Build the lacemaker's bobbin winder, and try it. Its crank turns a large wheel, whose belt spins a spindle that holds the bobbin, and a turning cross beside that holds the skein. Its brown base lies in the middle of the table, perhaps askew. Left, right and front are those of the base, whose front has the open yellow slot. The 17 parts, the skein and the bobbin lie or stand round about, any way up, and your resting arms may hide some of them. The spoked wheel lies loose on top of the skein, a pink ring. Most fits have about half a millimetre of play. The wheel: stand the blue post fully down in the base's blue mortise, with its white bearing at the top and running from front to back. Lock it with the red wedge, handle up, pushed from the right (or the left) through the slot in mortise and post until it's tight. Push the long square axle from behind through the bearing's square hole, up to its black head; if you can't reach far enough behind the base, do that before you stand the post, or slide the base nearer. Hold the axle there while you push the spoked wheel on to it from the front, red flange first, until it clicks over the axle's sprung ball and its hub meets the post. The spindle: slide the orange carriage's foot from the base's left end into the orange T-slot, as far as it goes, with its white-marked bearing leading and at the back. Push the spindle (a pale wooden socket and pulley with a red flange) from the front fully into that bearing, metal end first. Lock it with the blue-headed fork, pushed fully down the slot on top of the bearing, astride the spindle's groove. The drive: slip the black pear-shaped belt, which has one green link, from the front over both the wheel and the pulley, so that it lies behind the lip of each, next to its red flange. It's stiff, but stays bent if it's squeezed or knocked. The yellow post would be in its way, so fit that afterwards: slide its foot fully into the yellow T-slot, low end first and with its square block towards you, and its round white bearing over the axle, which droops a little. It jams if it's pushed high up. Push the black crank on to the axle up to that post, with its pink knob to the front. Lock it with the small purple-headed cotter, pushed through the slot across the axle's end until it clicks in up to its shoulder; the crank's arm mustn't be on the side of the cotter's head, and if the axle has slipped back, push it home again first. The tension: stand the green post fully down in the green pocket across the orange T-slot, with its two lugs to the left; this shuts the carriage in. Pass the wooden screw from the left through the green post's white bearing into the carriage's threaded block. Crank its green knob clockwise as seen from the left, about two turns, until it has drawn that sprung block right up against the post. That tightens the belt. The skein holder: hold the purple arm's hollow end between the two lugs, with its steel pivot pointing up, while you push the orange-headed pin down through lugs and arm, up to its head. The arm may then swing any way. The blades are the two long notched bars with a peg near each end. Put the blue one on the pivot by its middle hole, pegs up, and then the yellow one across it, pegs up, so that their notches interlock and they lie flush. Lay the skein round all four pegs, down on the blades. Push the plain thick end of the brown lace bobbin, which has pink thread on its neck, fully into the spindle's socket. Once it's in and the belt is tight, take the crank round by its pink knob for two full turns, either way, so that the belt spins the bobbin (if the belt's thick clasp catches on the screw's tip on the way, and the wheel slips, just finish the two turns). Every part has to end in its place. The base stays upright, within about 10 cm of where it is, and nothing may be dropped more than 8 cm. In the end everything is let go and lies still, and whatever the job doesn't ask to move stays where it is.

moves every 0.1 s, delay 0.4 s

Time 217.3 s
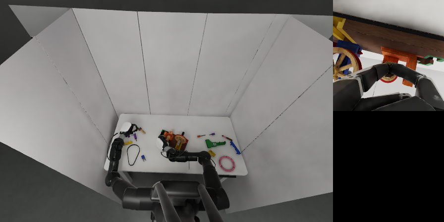C550 R507781402549555568413526542000e576746351 L441762419554579529518455587000e413757316

R509499506501504499500
R505499501501503499500
R502499495501503499500
R499500492
R495501489
R494501489e496510493
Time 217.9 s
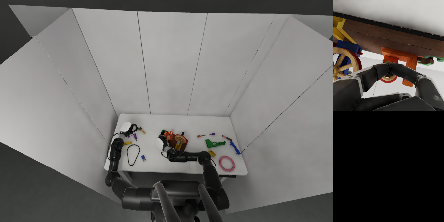C550 R507781402549555568413526542000e575746351 L441762419554579529518455587000e413757316

R495501492e498509494
R495502492498499501500
R496501492
R498500497
R501500501
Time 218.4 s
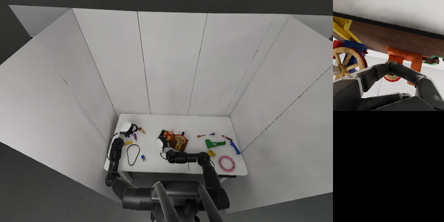C550 R508780400553553567415527546000e574748349 L441762419554579529518455587000e413757316

R502500503
R500500502
hold
hold
hold
